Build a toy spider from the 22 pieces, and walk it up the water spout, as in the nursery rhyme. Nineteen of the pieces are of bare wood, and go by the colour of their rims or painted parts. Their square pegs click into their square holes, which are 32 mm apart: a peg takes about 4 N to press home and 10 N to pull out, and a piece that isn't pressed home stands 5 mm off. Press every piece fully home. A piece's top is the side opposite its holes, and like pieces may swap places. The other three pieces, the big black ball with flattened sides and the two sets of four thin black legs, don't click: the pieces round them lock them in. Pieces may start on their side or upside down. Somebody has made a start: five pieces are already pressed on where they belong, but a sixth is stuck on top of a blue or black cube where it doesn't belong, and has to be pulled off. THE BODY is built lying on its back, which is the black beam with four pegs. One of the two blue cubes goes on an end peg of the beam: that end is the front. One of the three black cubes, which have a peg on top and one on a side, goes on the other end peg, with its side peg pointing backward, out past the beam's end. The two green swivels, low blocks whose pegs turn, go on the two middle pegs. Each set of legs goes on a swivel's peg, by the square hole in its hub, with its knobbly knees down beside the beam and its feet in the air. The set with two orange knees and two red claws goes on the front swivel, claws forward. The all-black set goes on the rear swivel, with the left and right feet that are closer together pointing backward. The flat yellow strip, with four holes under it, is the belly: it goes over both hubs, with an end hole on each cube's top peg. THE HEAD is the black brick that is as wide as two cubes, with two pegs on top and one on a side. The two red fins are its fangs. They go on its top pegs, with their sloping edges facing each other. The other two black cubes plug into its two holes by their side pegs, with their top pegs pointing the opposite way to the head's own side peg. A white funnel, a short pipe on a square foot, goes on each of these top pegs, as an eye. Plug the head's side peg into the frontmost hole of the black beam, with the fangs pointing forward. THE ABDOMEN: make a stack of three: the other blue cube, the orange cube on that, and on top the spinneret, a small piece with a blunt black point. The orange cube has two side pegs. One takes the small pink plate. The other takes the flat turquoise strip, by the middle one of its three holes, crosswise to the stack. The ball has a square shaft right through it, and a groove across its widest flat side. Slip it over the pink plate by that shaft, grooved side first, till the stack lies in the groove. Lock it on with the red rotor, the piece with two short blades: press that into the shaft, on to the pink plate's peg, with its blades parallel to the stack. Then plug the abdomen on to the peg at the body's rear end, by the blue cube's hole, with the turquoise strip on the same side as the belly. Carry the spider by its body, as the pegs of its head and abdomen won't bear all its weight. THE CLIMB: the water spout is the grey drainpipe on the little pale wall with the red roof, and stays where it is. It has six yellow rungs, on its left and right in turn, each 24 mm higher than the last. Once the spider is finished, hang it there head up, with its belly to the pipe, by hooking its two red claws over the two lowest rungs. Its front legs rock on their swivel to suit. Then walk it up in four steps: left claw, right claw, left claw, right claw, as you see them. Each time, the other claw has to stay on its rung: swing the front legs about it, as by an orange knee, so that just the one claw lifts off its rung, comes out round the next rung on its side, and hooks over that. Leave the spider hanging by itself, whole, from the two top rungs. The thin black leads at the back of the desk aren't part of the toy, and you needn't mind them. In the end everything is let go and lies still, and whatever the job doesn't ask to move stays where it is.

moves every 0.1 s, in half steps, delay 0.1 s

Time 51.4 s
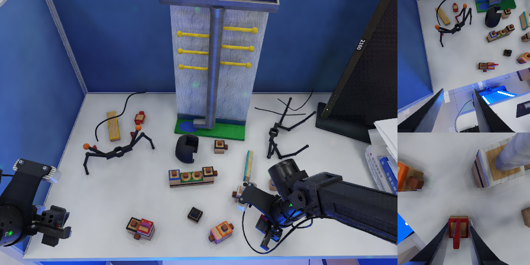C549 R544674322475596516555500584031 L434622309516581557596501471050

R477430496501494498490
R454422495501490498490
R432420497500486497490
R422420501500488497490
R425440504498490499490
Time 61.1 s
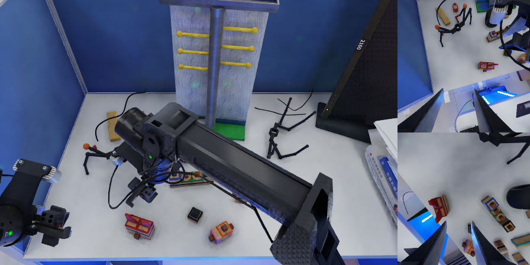C549 R476643334476596516558501581043 L434622309516581557596501472050

R548494539500528497500
R550496540501532498500
R544500535500526497500
R547500538501528498500
R555502540500532500500
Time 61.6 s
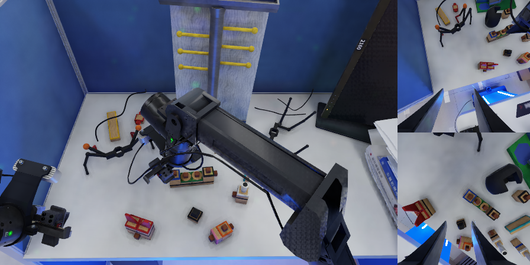C549 R487642344482596520576501565043 L434622309516581557596501472050

R546500532500526500500
R549500535501528498500
R555502537501532498500
R546502529501526498500
R550504530503528500500
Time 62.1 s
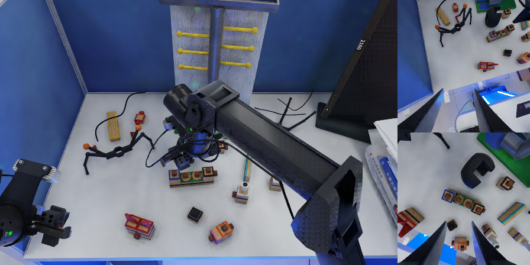C549 R499644352487596523589501546043 L434622309516581557596501472050

R558504531503532500500
R547502528503526500500
R555504529501528498500
R560508528501532498500
R550506522501526498500
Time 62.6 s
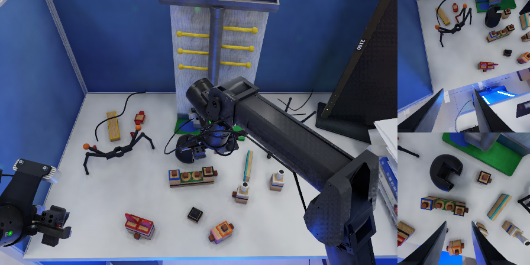C549 R511645359492596526597501526043 L434622309516581557596501472050

R556506524503528500500
R561508524503532500500
R550506519503526500500
R555512519503526497500
R561520518503530500500
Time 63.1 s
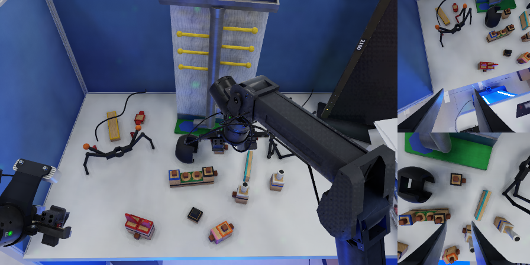C549 R524648365499596528600501503043 L434622309516581557596501472050

R554518517503526500500
R548524515504524498500
R538530511504520498500
R533532507501516498500
R530524508503514497500
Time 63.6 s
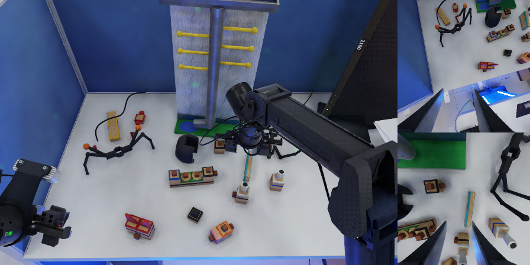C549 R534655367503596528599501485043 L434622309516581557596501472050

R520514507503510497500
R515512505503506497500
R510516504
R511518502501504498500
R510516504
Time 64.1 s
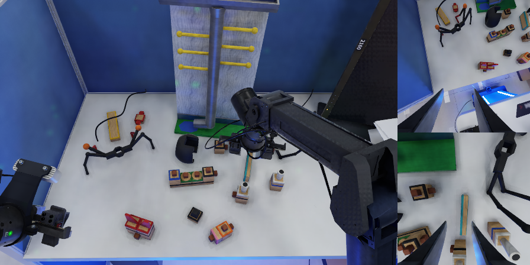C549 R538660369505596529598501479043 L434622309516581557596501472050

R510514504
R509514505500504497500
R509518502
R508516499
R507510501
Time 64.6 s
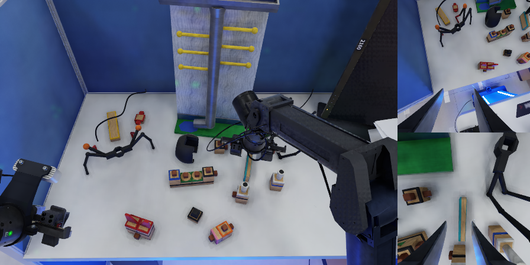C549 R539662369505596529597501477043 L434622309516581557596501472050

R507506501
R506506500
R506504500
R506504500
R504504498
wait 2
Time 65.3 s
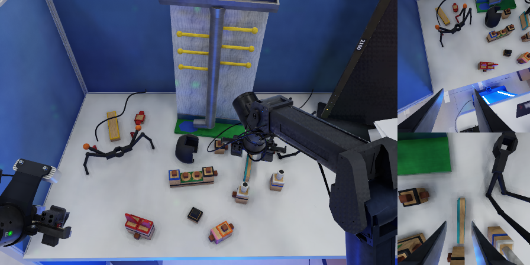C549 R539663370507595529597500477043 L434622309516581557596501472050

hold
R503516503
R503526505
R503522505
R500516506
R499516507
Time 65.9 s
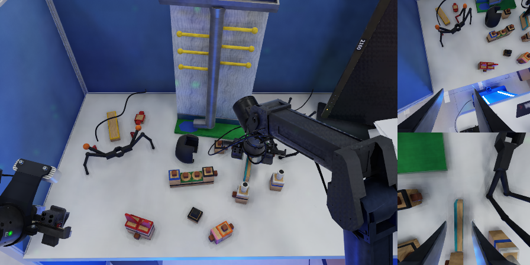C549 R540667370507596528597500476043 L434622309516581557596501472050

R499518507
R500516506
R499508504
R499510504
R499512504
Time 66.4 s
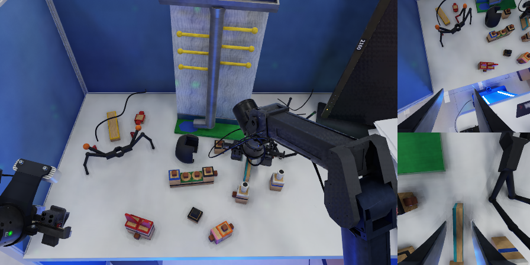C549 R541670371507596529597500476043 L434622309516581557596501472050

R499514504
R499508504
R497504503
R499500502502500501460
R499498502502500501460
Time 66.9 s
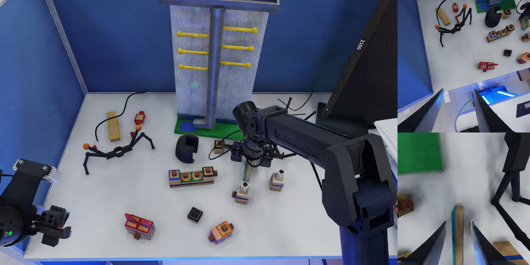C549 R541673372507596529597500476027 L434622309516581557596501472050

R499498502500498500473
R499498502502498501486
R497498500502500501486
R497498500500500500486
hold
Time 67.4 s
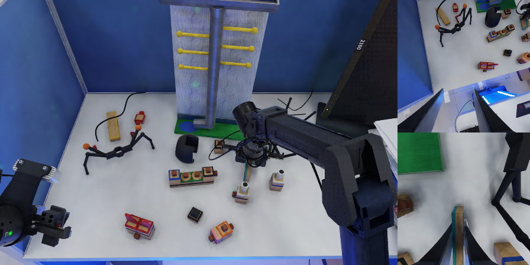C549 R541673372507595529597500476016 L434622309516581557596501472050

hold
hold
hold
R500476500
R500454500500498500490
R483438498503486503490
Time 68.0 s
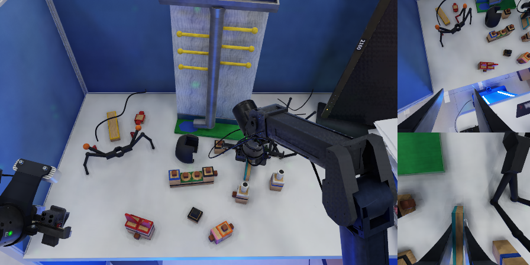C549 R541670372507596528597500476016 L434622309516581557596501472050

R469430497505476504490
R467442495503476505490
R461446490505470504490
R458444487505464504490
R463454491505472504490
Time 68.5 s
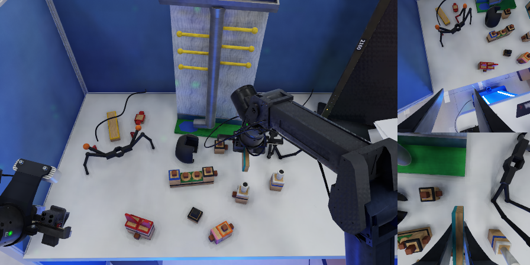C549 R535657371500595532600502493016 L434622309516581557596501472050

R461462490506470505490
R456468486507462504490
R448468484510456504490
R444470486512456505490
R446476485513456506490
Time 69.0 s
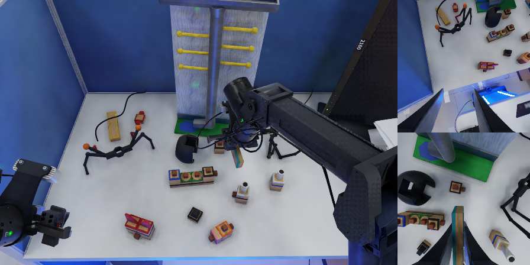C549 R525649368488593535598505521016 L434622309516581557596501472050

R446478485515456505490
R445480484516456506490
R443482483516456506490
R446482483516456506490
R446482483519456506490
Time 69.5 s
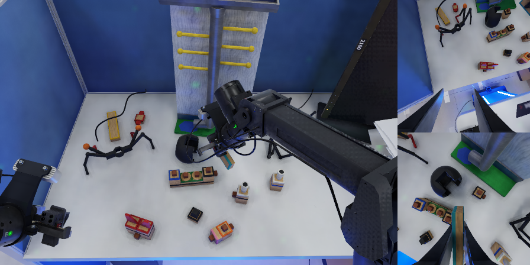C549 R514646364474589538585503552016 L434622309516581557596501472050

R446482480519456506490
R447480478519456506490
R449482477520458507490
R450482475522458506490
R448480474523458507490
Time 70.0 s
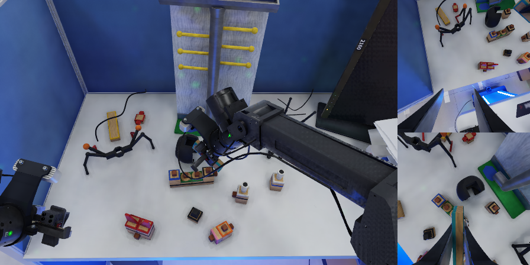C549 R503644358459583538564497577016 L434622309516581557596501472050

R450478472523458507490
R450478472523458507490
R451478471523458507490
R454478468523458507490
R455478466525460508490
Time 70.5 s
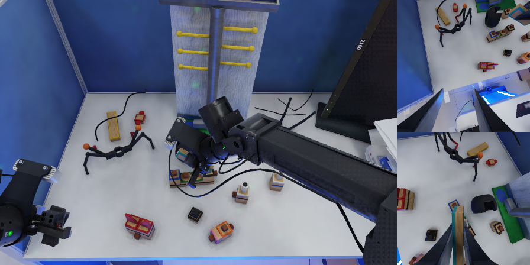C549 R494641351446576535538484591016 L434622309516581557596501472050

R455476466525460508490
R456476465528460508490
R458476463528460508490
R459476462528460508490
R460474460528460511490
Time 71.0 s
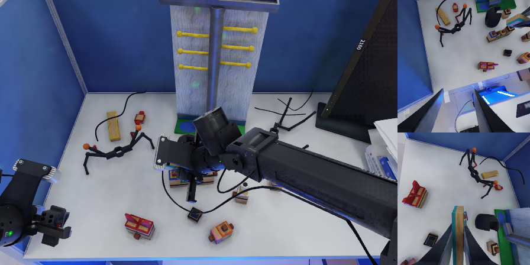C549 R486638343434569530510468594016 L434622309516581557596501472050

R462476459528462511490
R463474457529462509490 L523506501491506492508
R464474456529462509490 L547514501482510484508
R467476456531462511490 L564518497473512479500
R470478455531462511490 L566518491470512480500
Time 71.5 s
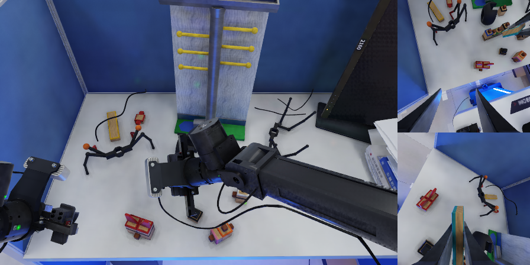C549 R479635334424560523486450585016 L439624309522584550595494468057

R468480454532464512490 L566518488469510481500
R470482453531464513490 L566520485469510481500
R471486454531464513490 L563518483466508481500
R474490454531464513490 L562518480465508483500
R474498451534466513490 L563516475465506486500
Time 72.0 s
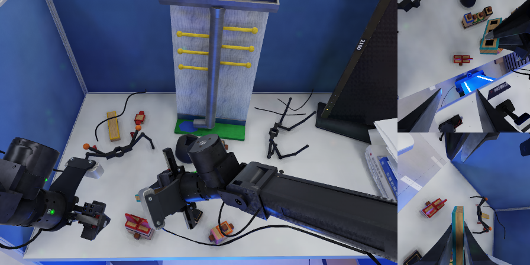C549 R474634324416552514469431566016 L454629308537590525590473465057

R475504449535466514490 L563516473464506487500
R480512453532468515490 L549520477472504489500
R483516462527472515490 L536524483482502493500
R485516466522478514490 L526522488490500496500
R488508477515486510490 L517514493493500496500
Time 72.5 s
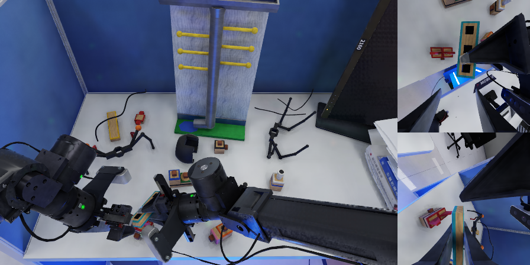C549 R471639314410543505462417541016 L465634304543590506586461469057

R490504481512488508490 L508506497
R493506481512488508490 L504500495
R496512478510488506490 L504500495
R496508480508488507490 L502500494
R494504482508490507490 L502500494
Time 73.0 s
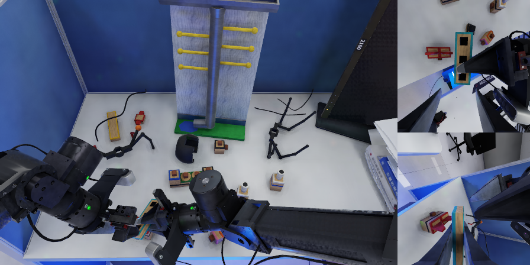C549 R470643310408540502462412530016 L467635304544590504586459469057

R494504482508490507490 L501500496
R494506482508490507490
R495506485506490505490
R495502488503492505490
R495496490502494504490
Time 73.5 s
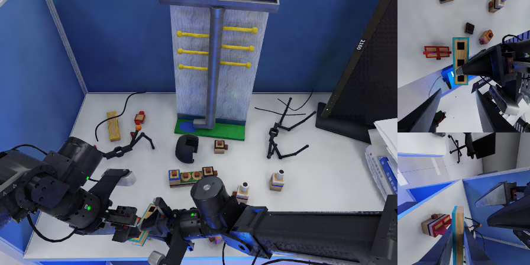C549 R470645308408539500463411525016 L467635303544590503586459469057

R497496492
R497496492
R497496492
R497496492
R497496495
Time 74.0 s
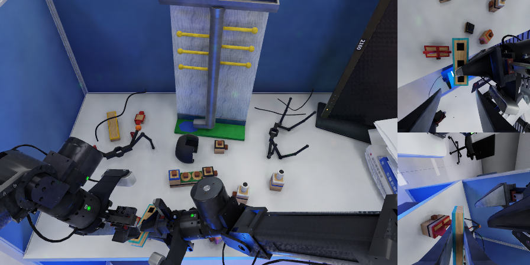C549 R470645308407538499463410524016 L467635303544590503586458469057

hold
hold
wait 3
L508512499
L517522499500498500500
L514518502
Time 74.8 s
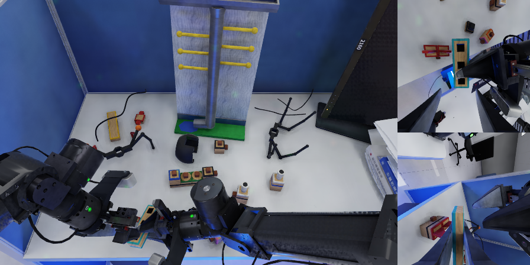C549 R469644307407537498464410524016 L468637302544590502586458470057

L512516508
L509516508
L508516507
L508516507
L505510507
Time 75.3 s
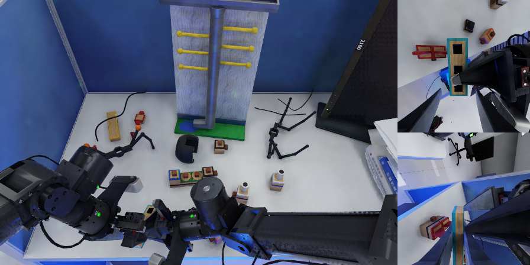C549 R469644307407537498464410524016 L470640302545589502586458471057

L505510507
L505512507
L506514505
L503510505
L502504507
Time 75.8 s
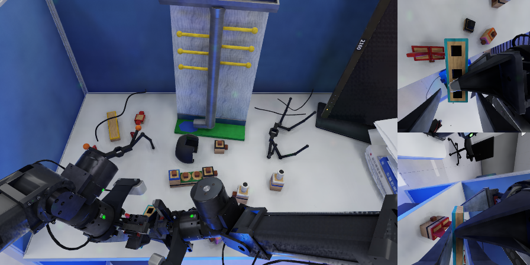C549 R469644307407537498464410524016 L471643302545589502586458471057

L499502507504498501460
L500502506504498501460
L499502504504498501460
L500500506503500503470
L500500506502500501470
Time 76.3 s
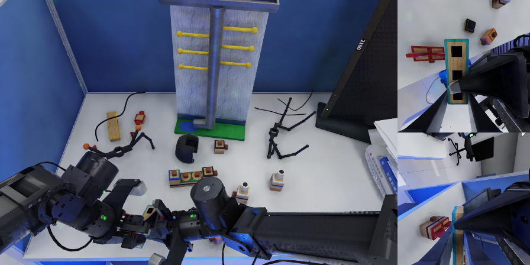C549 R469644307407537498464410524016 L471643303545589503586458471031

L499500504502500501470
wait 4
R500500500500500500527
R502500501500500500527
R521492500500500500529
R541484501500500500512 L503498497
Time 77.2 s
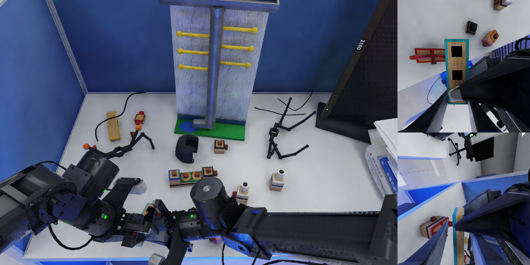C549 R470644307407537498464410524041 L471643304544590505587460471031

R559480511494506498505 L503498497
R565482522487514494500 L501500496
R559488533478522492500 L501500496
R552494537474528491500 L501500496
R550498537471532491500
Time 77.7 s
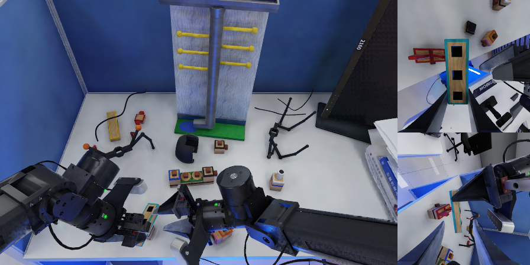C549 R482638312408538505466413535050 L471643304544590504586459471031

R550494540471534491500
R553492540472534492500
R555494537472534492500
R555494534471534494500
R555494531471536494500
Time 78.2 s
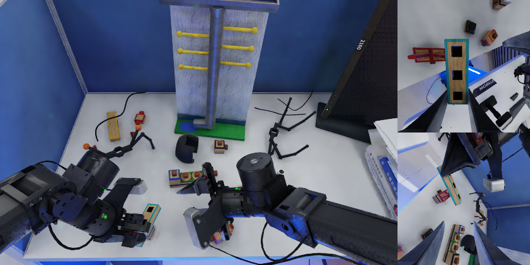C549 R493636320413545519474425561050 L471643303544590504586459471031

R557494528473536495500 L506498505493488508490
R559494527473536495500 L514496512487476515490
R561494524474536496500 L515496516486468519490
R562496520474536496500 L513496516486464522490
R562496517473538498500 L514496515488462524490
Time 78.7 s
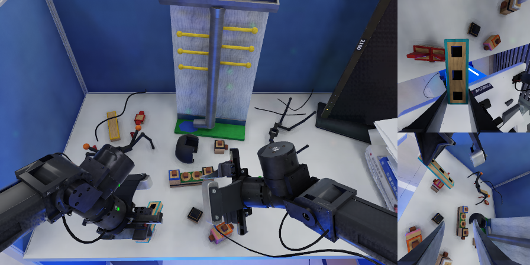C549 R506633326421552532492439579050 L475642305536593502592464485031

R562496514474538499500 L515498516490462523490
R563494512474538499500 L517502514492462522490
R563494510476538500500 L517504514493462523490
R564496505476538500500 L519510514498460524490
R564496502476538500500 L521518513499460526490
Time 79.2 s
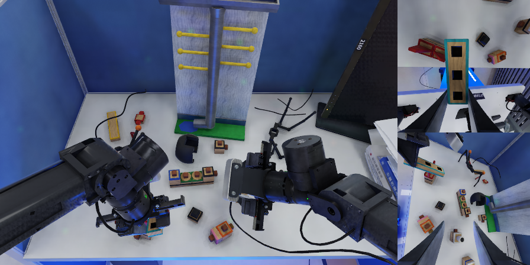C549 R520630329431558543518455588050 L481642308520598502597480513031

R565496498476538500500 L522528514502460523490
R565496495477538502500 L524534515504460522490
R565498492479538500500 L527542515509460521490
R563498491479538500500 L528546514511460520490
R564496487479540503500 L528550514514458520490
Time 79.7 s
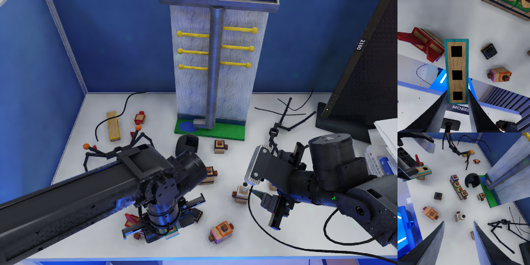C549 R533627329444565552544471585050 L488651310502600506592496540031

R564498484479540503500 L528552514518460519490
R564498481479540503500 L526556509520460517490
R561498479479540503500 L528556508523460517490
R560500473482540503500 L520554507519470511490
R560500473482540503500 L510552506518480507490
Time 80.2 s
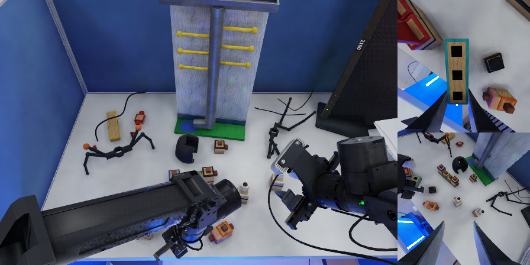C549 R547625325458570557570485570050 L496665311485598514577502564031

R560500470482542503500 L499530510512488505490
R557500467482542503500 L496510510507494504490
R553502466483538504500 L495498509506498502490
R546502468486532504500 L493498508505498504490
R536504473489526501500 L493498508505498504490
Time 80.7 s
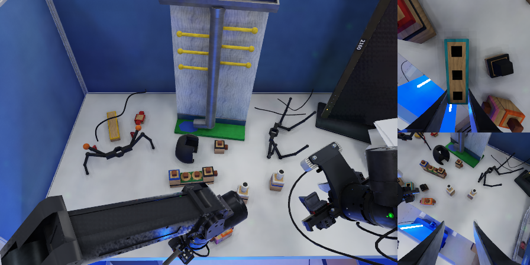C549 R559623319473576560588495547050 L497670311483597517573500568031

R523504483493516499500 L492498506505498504490
R520504486493514499500 L493498505
R520502486494514500500 L496500502
R520502483494514500500
R519504484494514498500
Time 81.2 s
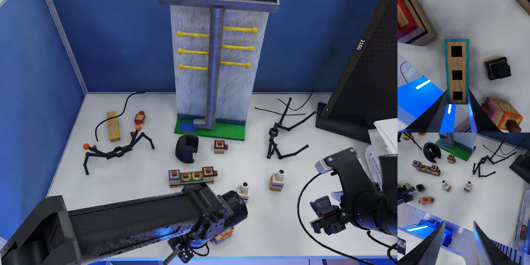C549 R563623315478577559594500535050 L496670312482597519572500569031

R519504487494512498500
R519504487494512498500
R517502486494512500500
R513502491496508499500
R510504495
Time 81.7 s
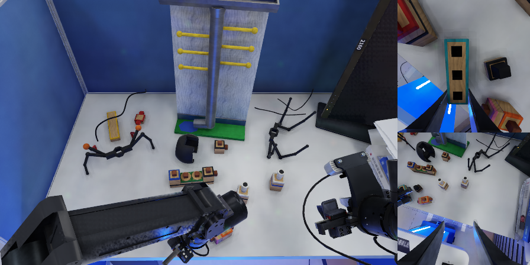C549 R566623313482579559596501527050 L496670312482597519572500569031

R505504497
R505504497
R505504497
R507504498
R504504498
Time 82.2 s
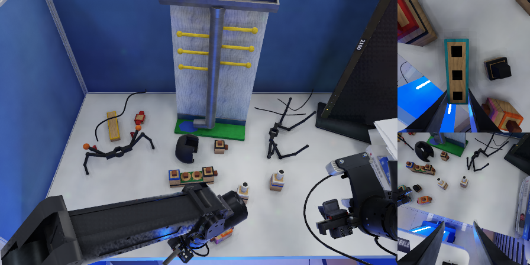C549 R566623312483579559597502526050 L496670312482597519572500569031

hold
hold
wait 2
L500506500
L500512500
L500512500
